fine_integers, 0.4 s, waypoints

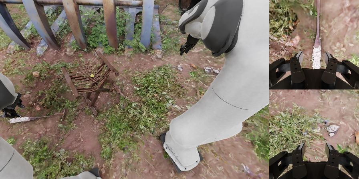R 489 -623 262, 14 2 -99, 10 -99 0, 46. L 550 574 127, 5 10 -99, -96 29 -2, 50. Camera -1 -1 802, 51 -22 -83, -40 -92 0
48901,-62302,26193,-31197,-1622,-2131,4599,54971,57415,12691,-18059,24436,793,4969

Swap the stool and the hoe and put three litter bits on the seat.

49002,-69079,24548,-31258,-1654,-2467,4668,55141,60314,18007,-17818,23758,1908,4986
